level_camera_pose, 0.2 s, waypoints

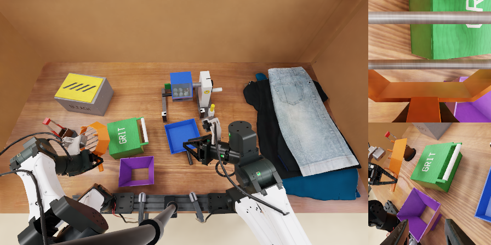R 18 559 213, -83 41 37, 55 61 57, 31. L -328 689 190, 39 86 32, 86 -47 21, 16. Camera 805, 0 89 46, 100 0 0
R505640303417541537555561557031 L418672298539586532586453521016

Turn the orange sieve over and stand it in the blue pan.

R503630305404525515527558577032 L427661305553570547580439501000
